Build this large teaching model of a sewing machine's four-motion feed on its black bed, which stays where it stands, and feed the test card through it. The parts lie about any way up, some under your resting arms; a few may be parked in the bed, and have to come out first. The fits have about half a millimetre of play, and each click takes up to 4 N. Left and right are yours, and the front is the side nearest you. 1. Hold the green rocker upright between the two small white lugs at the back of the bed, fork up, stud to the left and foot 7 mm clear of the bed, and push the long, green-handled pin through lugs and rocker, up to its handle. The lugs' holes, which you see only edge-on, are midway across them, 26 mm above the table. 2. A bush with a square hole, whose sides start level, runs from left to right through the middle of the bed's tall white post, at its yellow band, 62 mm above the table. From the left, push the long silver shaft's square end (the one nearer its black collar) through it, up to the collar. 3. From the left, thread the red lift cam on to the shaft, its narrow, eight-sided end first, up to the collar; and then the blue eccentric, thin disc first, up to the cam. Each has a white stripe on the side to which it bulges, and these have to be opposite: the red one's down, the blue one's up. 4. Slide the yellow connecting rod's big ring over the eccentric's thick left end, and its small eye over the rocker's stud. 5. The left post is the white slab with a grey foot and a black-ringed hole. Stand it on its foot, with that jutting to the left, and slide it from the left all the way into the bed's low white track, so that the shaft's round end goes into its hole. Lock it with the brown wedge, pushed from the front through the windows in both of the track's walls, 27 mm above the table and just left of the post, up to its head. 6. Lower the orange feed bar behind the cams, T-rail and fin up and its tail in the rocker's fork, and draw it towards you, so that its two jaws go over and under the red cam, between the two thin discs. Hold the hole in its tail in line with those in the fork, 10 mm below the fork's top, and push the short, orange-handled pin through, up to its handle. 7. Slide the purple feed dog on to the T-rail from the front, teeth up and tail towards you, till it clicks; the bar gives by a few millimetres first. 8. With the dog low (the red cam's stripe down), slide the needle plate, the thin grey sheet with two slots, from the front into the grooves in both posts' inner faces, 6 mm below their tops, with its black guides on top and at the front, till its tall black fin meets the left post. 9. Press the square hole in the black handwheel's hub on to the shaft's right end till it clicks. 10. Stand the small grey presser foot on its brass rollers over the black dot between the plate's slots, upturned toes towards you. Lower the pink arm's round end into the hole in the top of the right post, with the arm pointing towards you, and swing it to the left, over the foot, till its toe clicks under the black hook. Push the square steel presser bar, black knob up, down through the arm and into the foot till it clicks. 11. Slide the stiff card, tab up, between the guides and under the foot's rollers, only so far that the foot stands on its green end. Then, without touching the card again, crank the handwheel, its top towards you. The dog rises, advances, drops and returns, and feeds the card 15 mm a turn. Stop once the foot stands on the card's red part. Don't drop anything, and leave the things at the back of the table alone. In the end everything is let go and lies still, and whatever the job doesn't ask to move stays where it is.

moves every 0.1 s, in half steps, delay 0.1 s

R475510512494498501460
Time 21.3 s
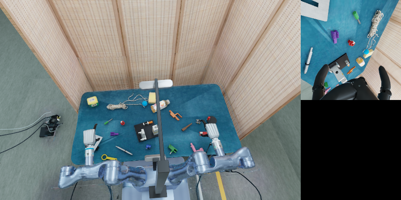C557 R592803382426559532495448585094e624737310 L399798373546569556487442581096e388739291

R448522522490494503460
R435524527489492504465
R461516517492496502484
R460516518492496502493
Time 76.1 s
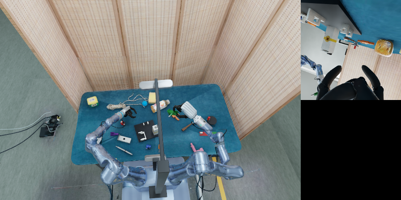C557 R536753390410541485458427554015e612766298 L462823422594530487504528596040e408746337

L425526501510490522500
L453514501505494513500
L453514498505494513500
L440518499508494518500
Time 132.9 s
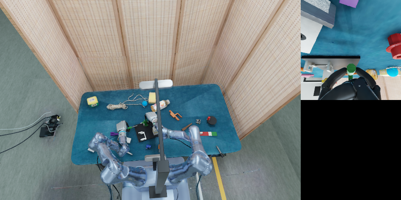C557 R487834411434572479471501596015e567764353 L451839399566571526465499594015e418752342

L522514506
L523512508
L527510508
L521510504
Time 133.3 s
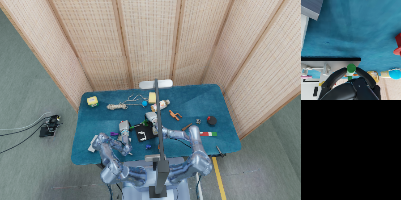C557 R487834411434572479471501596015e567764353 L455842401566571525465499594015e422755343

L516508505
L515508503
L515506503
L518508504
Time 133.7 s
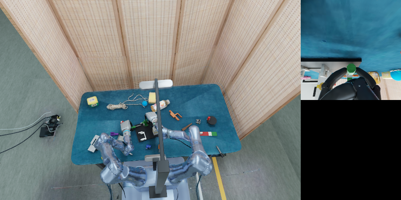C557 R487834411434572479471501596015e567764353 L458843402566571526465499594015e424757344

L514506504
L509504500
hold
hold
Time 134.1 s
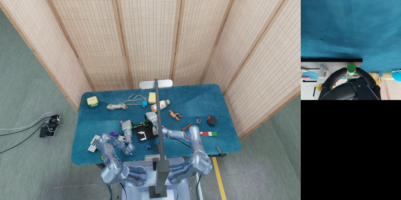C557 R487834411434572479471501596015e567764353 L460844402566571525465499594016e426758344

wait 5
L505500502
L512500505
L509500504
hold
hold
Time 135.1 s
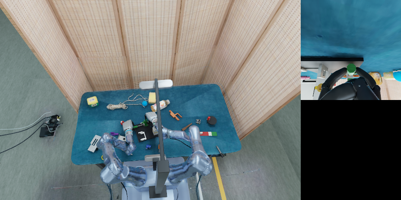C557 R487834411434572479471501596015e567764353 L461843403566571525465499594016e427758344

hold
hold
L501500497
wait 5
L502500499
L504500500
L507500501
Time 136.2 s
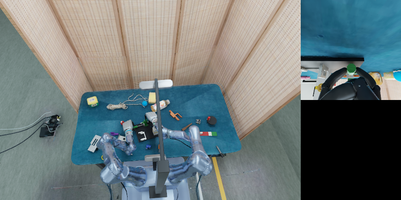C557 R487834411434572479471501596015e567764353 L461844402566571525465499594016e427758344

L509500504
L507500505
L508500502
L510500501
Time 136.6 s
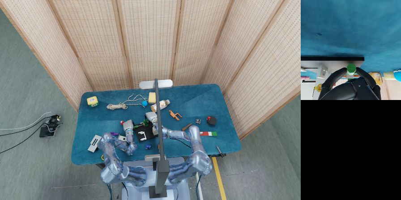C557 R487834411434572479471501596015e567764353 L462843403566571525465499594016e428758344

L510500501
L509500504
L508500502
L510500501
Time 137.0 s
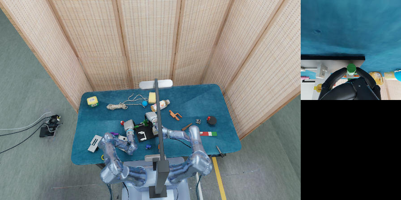C557 R487834411434572479471501596015e567764353 L463843403566571526465499594016e429758345

L500500500
hold
hold
hold
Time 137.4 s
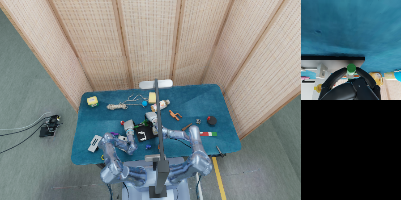C557 R487834411434572479471501596015e567764353 L463844403566571525465499594016e429758345

hold
hold
L503500501
L505500502
L505500502
L505500502
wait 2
